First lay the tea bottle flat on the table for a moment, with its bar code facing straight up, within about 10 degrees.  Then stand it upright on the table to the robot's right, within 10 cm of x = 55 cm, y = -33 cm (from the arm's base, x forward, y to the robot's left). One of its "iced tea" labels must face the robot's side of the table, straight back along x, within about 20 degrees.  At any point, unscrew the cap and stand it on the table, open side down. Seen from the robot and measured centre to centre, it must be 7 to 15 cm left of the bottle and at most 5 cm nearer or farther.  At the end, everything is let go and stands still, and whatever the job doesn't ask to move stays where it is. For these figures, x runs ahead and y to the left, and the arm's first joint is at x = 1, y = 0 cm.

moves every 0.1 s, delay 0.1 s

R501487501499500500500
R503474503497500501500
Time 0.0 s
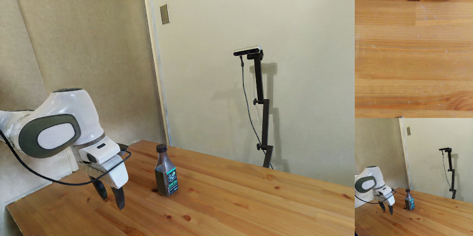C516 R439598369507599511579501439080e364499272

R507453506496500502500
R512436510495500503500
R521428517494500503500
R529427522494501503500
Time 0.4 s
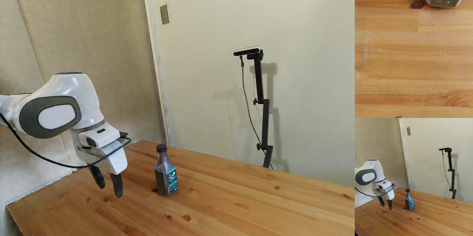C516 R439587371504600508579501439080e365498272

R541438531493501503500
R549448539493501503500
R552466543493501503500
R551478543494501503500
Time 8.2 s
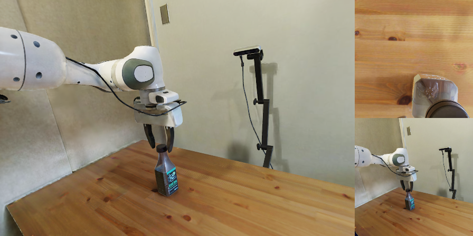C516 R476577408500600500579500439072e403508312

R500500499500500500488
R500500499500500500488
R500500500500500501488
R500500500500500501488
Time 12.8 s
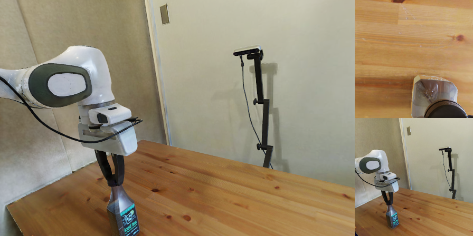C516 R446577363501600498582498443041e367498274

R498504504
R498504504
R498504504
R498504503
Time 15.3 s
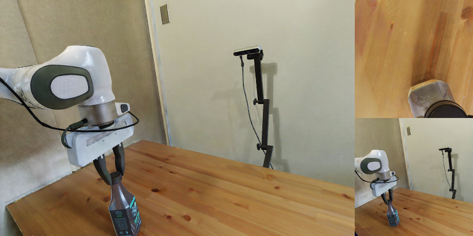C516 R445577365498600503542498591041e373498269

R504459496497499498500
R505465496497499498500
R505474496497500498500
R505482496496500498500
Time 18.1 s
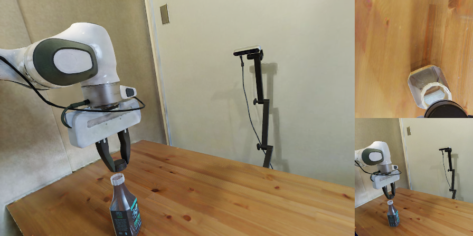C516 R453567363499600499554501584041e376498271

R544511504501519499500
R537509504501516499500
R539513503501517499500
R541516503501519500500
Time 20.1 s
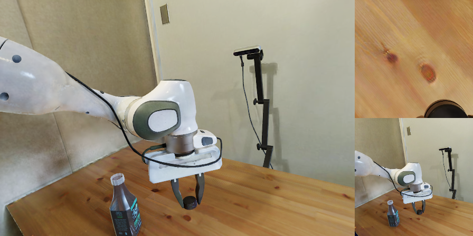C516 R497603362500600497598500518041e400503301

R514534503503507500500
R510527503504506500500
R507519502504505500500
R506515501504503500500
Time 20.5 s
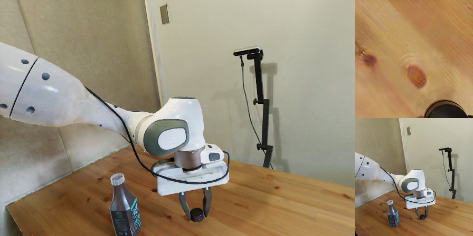C516 R500614363500600496599500513041e404506305

R504512500504503500500
R503512500504502500500
R502512500504502500500
R502513500504502500500
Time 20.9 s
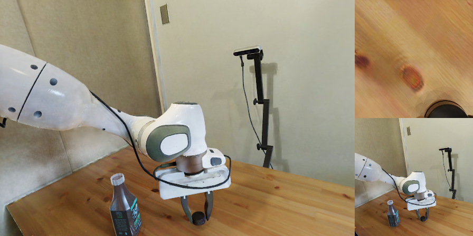C516 R501617363500600496599500512041e406507307

R501513500504502501500
R501513499504502501500
R501510499505502500500
R501507499505502500500
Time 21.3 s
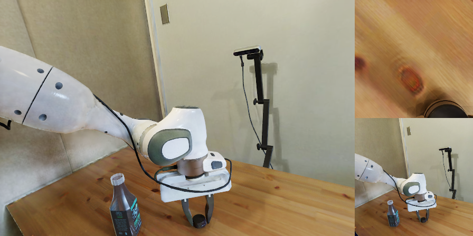C516 R501620363500600496599501511041e407508308

R500504499505501500500
R499503498504501500500
R499503499504501500500
R499503499504501500500
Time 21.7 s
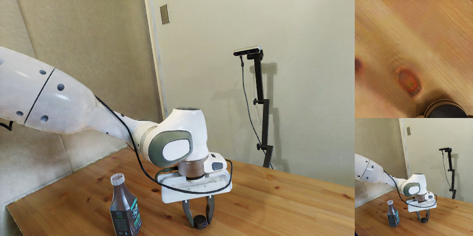C516 R502620363500600496599500511041e407508308

R498503498504501500500
R498503498503500500500
R498502498
R498502498
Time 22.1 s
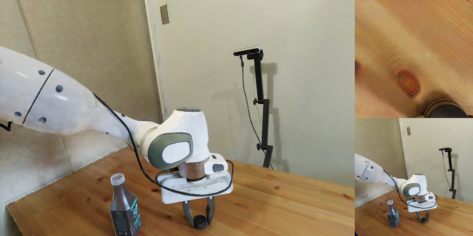C516 R502620363500600499600500509041e407508308

R499502498
R499502498
R498502498
R498502498
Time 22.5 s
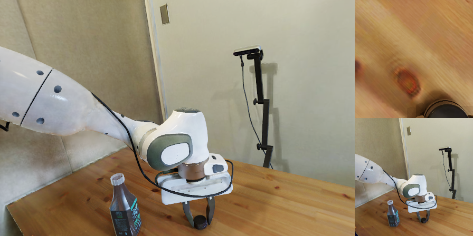C516 R502620363500600500600500510041e407508307

R498502498
R498502498
R498502498499500501539
R498502499499500501539
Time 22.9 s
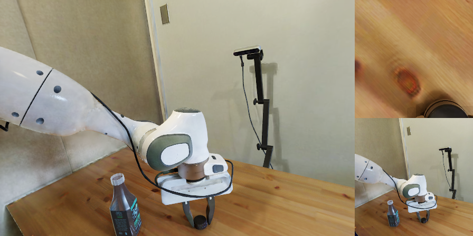C516 R501621363500600500600500510047e407508307

R500499501500500500525
R503496503500500499506
R503495503
R503496503
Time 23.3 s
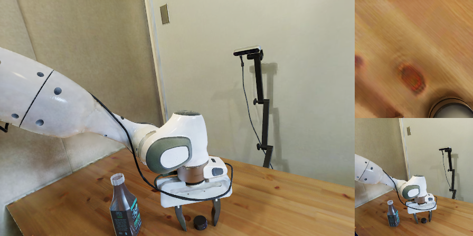C516 R501622362500600500600500510079e407507307

R502496503
R502483502
R502471502
R498461503498501500500
R492456502495502501500
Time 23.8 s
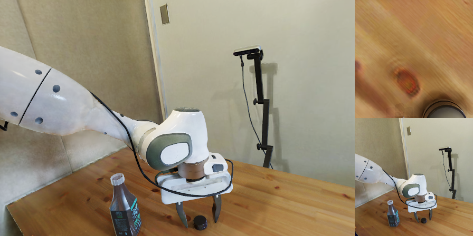C516 R502619364501600501599499510079e406507306

R483460506490504500500
R476466511485507500500
R469473518481510499500
R466477522478511499500
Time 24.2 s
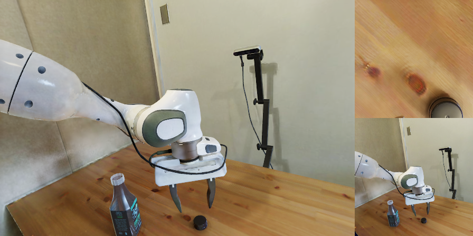C516 R497607366500600494600500507079e403506305

R475484517482509499500
R478485516481509499500
R480487515479510499500
R484489513481509499500
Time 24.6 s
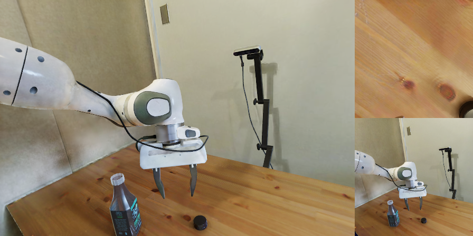C516 R486601373498597477600502499079e401506309

R481488516480508499500
R477486517479508499500
R477485515480508499500
R474483516480507499500
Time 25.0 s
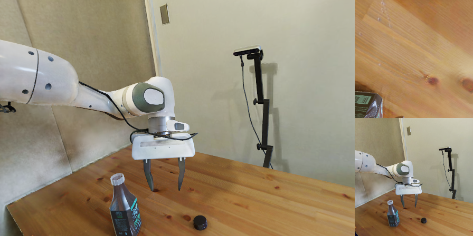C516 R477597378494592462600503491079e402510317

R471482515480506499500
R469481514479505499500
R479485510484504498500
R481487509485503497500
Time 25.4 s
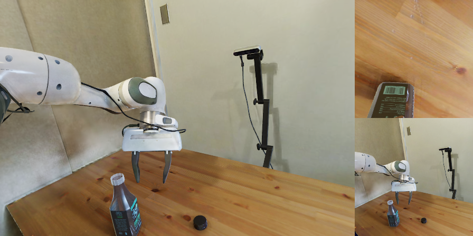C516 R465592382489584447599504487079e402514324

R483487506487502497500
R482487504487502497500
R483487504488502497500
R487489503490502497500
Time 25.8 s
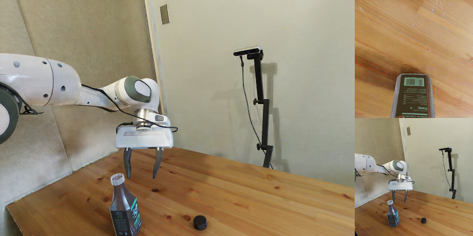C516 R458589384488579440599504485079e402518329

R491491503491501497500
R493492502492501497500
R494493501492501497500
R494493501493501496500
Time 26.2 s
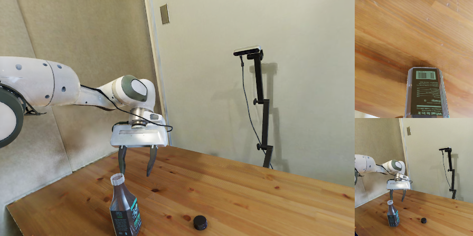C516 R454587385487576436599504485079e401519331

R494493501493501496500
R494493502493501496500
R495493501493501496500
R498495501494502496500
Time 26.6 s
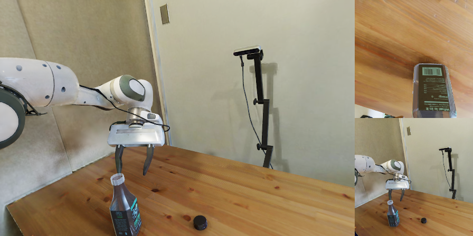C516 R451586385487574434599504485079e401520332

R501496501494502496500
R502497500495501496500
R503497500495501496500
R503497500495501496500
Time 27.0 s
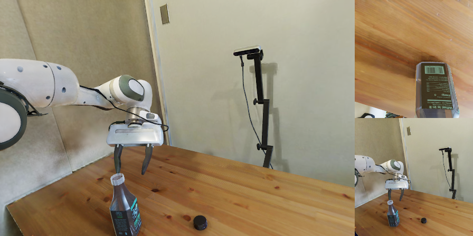C516 R450586385487573433599504485079e401520333

R502497501496501497500
R501499501498501498500
hold
hold
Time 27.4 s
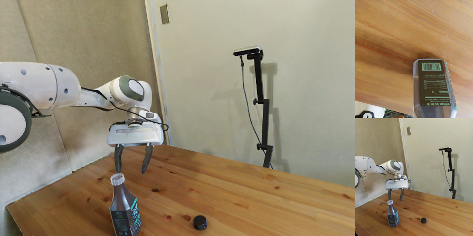C516 R451585386488571430599500484079e401522335

R501498499
R500498499
hold
hold
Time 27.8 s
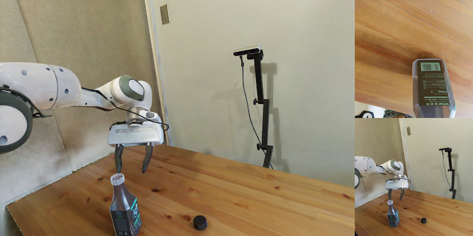C516 R451585386489571430599500484079e401522335

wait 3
R498509491
R497517482500498501500
R495527472
R494534464
R493526466
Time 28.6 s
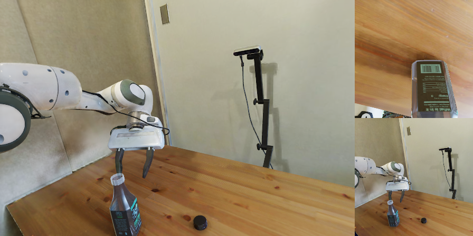C516 R451589383488569429599500484079e400521334

R492525464
R491523465503499499500
R492519471503499498500
R493519472503499498500
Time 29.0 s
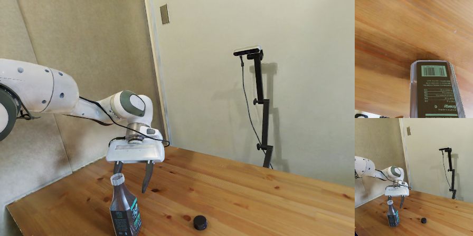C516 R450597375488569428599501485079e399517329

R493518474503499498500
R494517476
R495516477
R495513480
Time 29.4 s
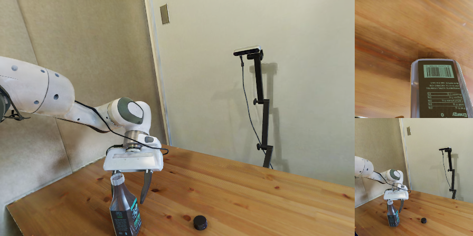C516 R449602370489569428599501485079e398513326

R496511482
R496510484
R497509485
R497509486
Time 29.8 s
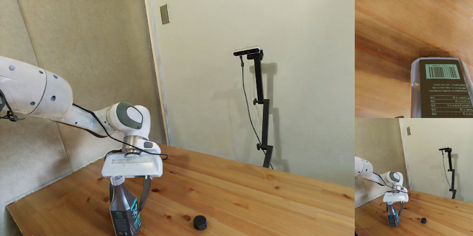C516 R448605367489569428599501485079e397512324

R497509486
R497507488
R498505490
R498503492
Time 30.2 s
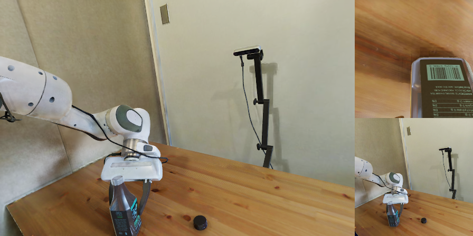C516 R448607365489569428599501485079e397511323

R498502493
R498502493
R498502493
R497502493
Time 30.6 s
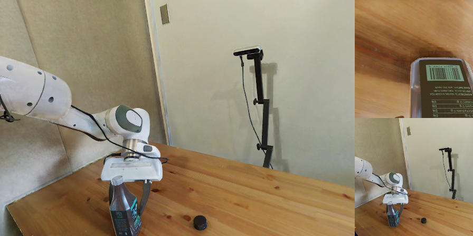C516 R448607365490570429599500486079e397511322

R497501494
R497501496
R498502499
R500502501
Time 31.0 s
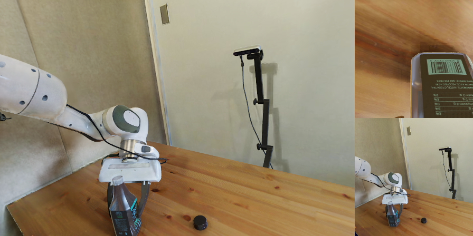C516 R447607363490571430599500486079e396509319

R501502502
R502501502
R502501502
R502501502
R501501502
R501501502
R501501502
R501501502
R501501502499500501494
R501501502499500501494
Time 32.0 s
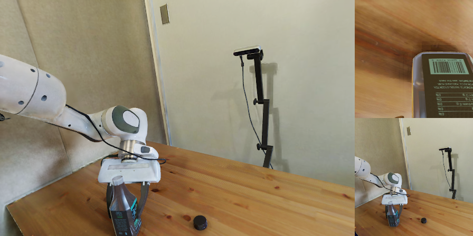C516 R447607362490571430599500486078e396509319

R501500502499500501488
R501499502499500500488
R501498502500500500488
R501498501500500501488
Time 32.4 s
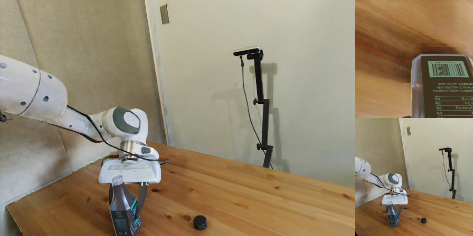C516 R447608363490571430599500486065e396509320

R500498500500500501488
R499498499499500501494
R499498498499500501494
R499490498500500501494
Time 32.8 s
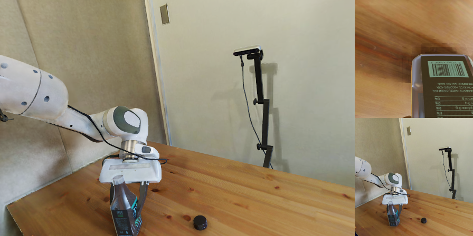C516 R448608363490571430599499486064e396510320

R499482499500500501504
R500479501503499500500
R501479502507498500500
R501482502513496499500
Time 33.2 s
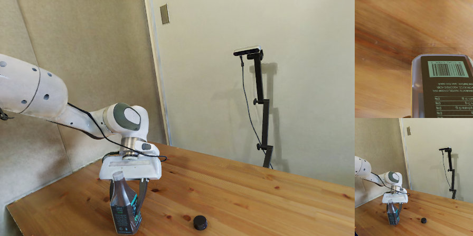C516 R448605364490571430599500485064e396509319

R501484502517494499500
R501490503523492498500
R499495501526492498500
R496499499527491499500
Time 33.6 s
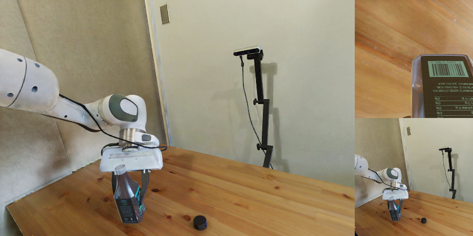C516 R451600368495580441600499491064e394506314

R494502498528491500500
R492505499528492501500
R491506500529492502500
R491507500529492503500
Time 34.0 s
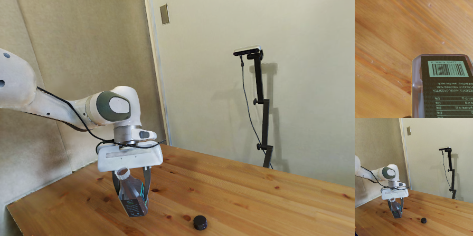C516 R454600371501592462600499500064e390501301

R491507500529492503500
R491506501529493504500
R491506501529493504500
R492505502529493504500
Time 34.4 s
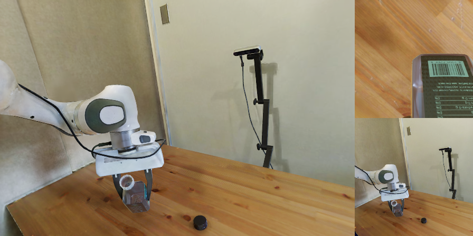C516 R455602373501599487600500508064e386498291

R492504502529493504500
R492504502529493504500
R492503503528493505500
R492503504528493505500
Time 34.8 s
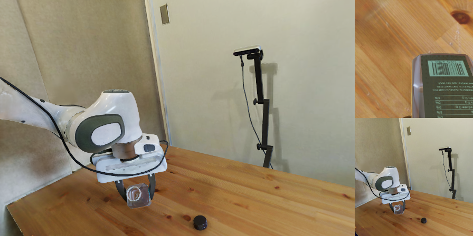C516 R457604376497599513599501517064e385498284

R492502505528493506500
R492503506528493506500
R492504506527494506500
R492505506526494506500
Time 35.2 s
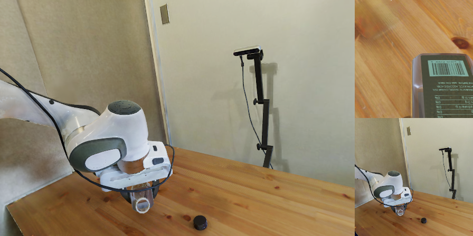C516 R458605379489592537596501526064e386498280

R493507506525495507500
R494511506523496506500
R496515505519496506500
R495520503514497506500
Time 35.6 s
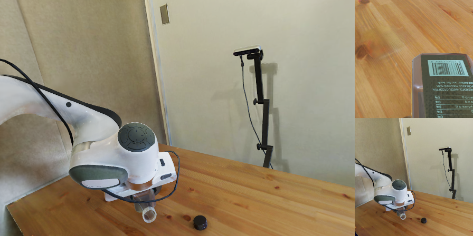C516 R458606381480579558594499533064e389498279

R496522502509498505500
R497519502505500504500
R498516503503501503500
R499513503502501502500
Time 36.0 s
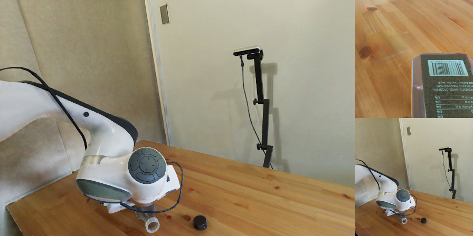C516 R457611381475572565593499537064e392499284

R499512502
R499513501
R499513501501502502500
R499513500501502502500
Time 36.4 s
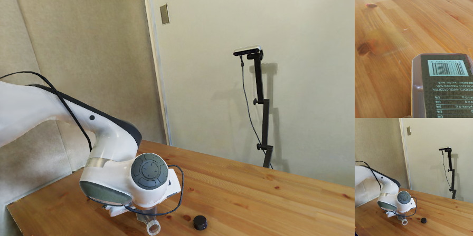C516 R457614382475572565593499538064e393499287

R499510500
R499507500501502502500
R499504500502502502500
R499503500502502501500
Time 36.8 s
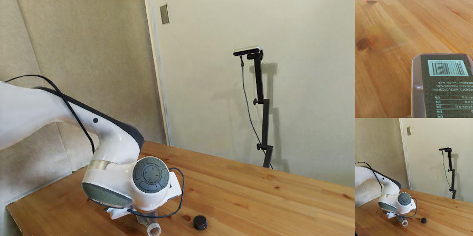C516 R457616382474572564593500538064e393499289

R499503500502502501500
R498503500501503502500
R498503499
R497503498
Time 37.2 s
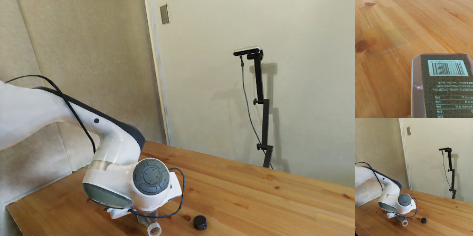C516 R458616382475571566593499537064e393499290

R497503498
R497502498
R497502498
R498501498
